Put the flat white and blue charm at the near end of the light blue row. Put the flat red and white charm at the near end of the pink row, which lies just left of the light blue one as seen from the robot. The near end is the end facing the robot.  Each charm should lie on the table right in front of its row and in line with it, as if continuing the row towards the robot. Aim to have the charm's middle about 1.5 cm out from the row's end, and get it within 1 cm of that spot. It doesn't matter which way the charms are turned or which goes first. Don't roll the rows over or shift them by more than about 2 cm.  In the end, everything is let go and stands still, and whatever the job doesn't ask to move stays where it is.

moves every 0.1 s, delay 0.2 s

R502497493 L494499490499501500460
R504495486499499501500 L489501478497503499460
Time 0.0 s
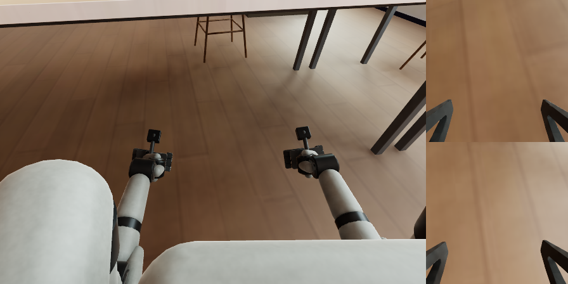C546 R584653385512567573598482501089e574600267 L445654384489566574598519498089e454600266

R507495479497498502500 L485504468495504499460
R508496475496498503500 L478508461493504499479
R505496477497498503500 L481506463494504499495
R504496477498498503500 L482504465495504499500
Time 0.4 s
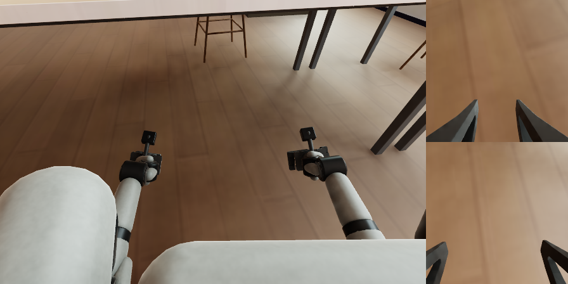C546 R586650379510567573599483502089e577601262 L442652377493568573598517493035e449601260

R504496476497497503500 L484504464495504499500
R504497477497497502500 L483505464494504499500
R503496477497498502500 L485505463494504499500
R502495475497498503500 L484503463494504499500
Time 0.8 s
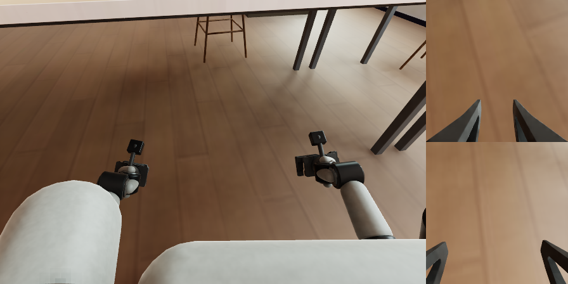C546 R589647371507569572599486504089e581602253 L434651365499572570598515486032e442600248

R502495477497497503500 L485504464494504499500
R503496477497497503500 L486505463494505498500
R502495476497497504500 L487504462494505498500
R502496477497498503500 L487504463495504499500
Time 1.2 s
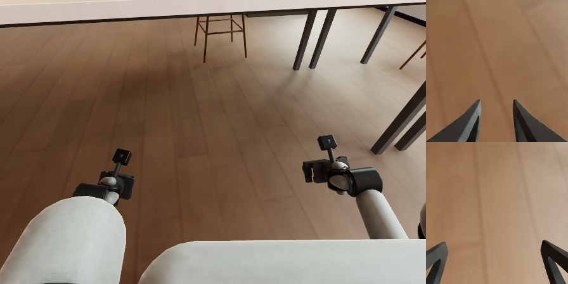C546 R591643362504571571599488507089e584602245 L428650352504575566597513480032e436597238

R501496477497498503500 L490504463495504498500
R500495476497497503500 L489503462494505498500
R501495477497497503500 L489502465495505499500
R499496476497497503500 L491502465496505499500
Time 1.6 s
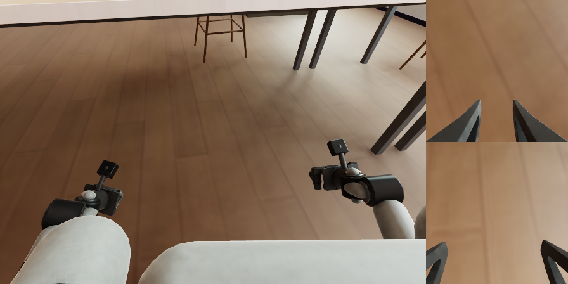C546 R593640353500572569599491509089e586601237 L422649338509579560596509474032e433593227

R500496475497498503500 L492502462495505498500
R500496477497498503500 L491503463495504498500
R499496477497497504500 L492502464495504498500
R499495477497497504500 L493501464495504498500
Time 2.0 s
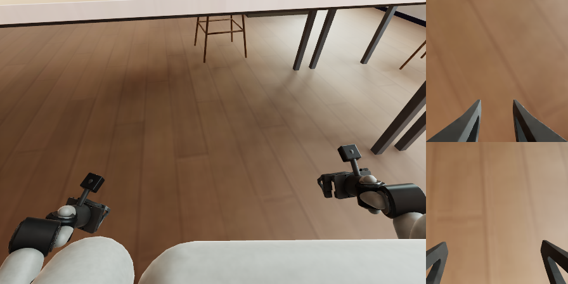C546 R595637344498574568599493511089e587599229 L417648325513582556594507468032e432588217

R499496478497498503500 L493501466495504498500e512496479
R497499486498498503500e507492489 L497503477497503498500e513502487
R497499489498498503500e508492491 L496502482498502499500
R501497489 L495500482
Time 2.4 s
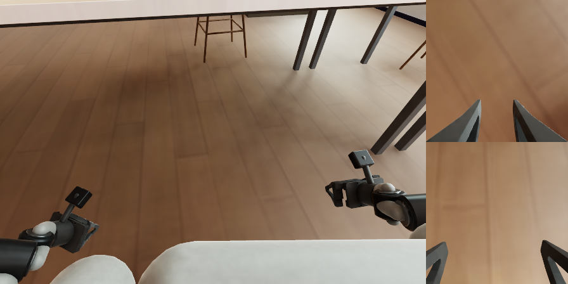C546 R596634335493575566599497514089e587597223 L414648313518585550592503462032e434586209

R500497490 L494500481498502500500e516506491
R496499491499498502500 L498502484
R497499493499498503500 L497501488498500499500
R498499494 L497500489
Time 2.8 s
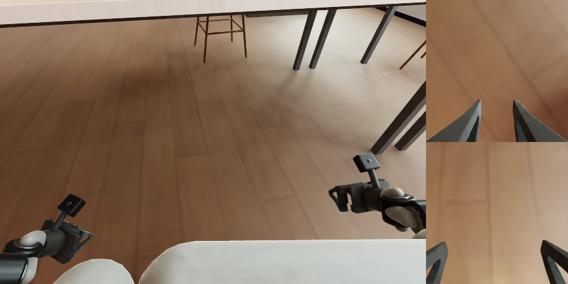C546 R597633331493576565599497514089e589595219 L412647307520585548591501459032e439587205

R498498496 L497500490499501500500e513506497
R499499495 L498501490
R500498496499499500500 L497500491499501499500
R500499496 L497500492
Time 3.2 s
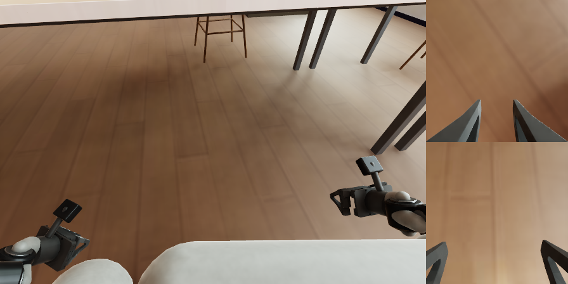C546 R596632329490576564599500516089e591593217 L412647303521586546591500458032e443589204

R499499498 L498502494e510506501
L499502495e509506501
hold
hold
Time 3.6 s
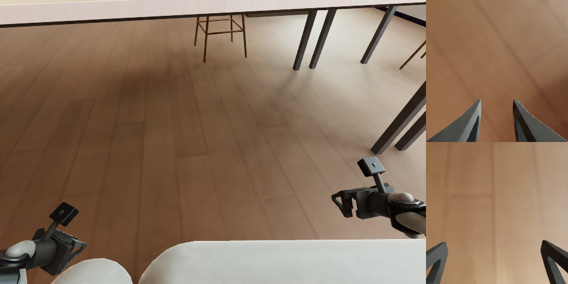C546 R597632328490576564599500516089e593591215 L411647301522586546591500458032e446590203

hold
hold
hold
hold
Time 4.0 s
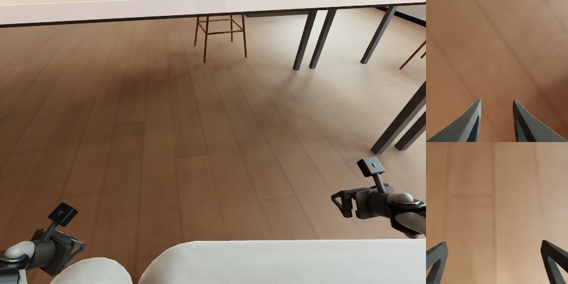C546 R596632328489577564599500516089e593590215 L410647301522586546591500458032e446590203

R500493501e500493501 L500494499e499492500
R500486501e500486501 L500487499e500486500
R501484500e496483500 L499482500e501480501
R499482499e493480500 L499480499e501477501
R498479499e496479500 L499479499e501477501
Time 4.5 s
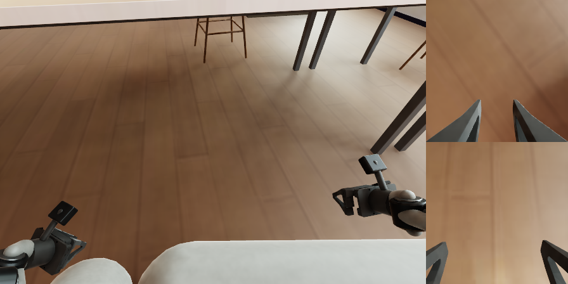C546 R597631328490576564599499516089e595589216 L411646301522586546590500457032e446590203

R501481500e494480500 L500481499e502477501
R500481499e492479499 L500479499e502475501
R498479499e495479500 L499478499e501476501
R499479499e498479500 L499479499e501478501
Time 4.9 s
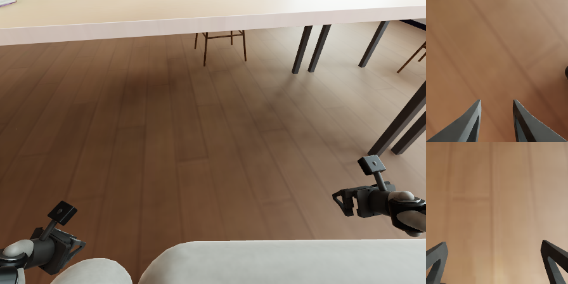C546 R597631328491577564599498517089e595589216 L411646301522586546590500457032e446590203

R502481499e495480500 L500481499e502478501
R500481499e493480500 L499479499e502476501
R498479499e496479500 L499478499e501476501
R498480500e498479501 L500480500e500478501
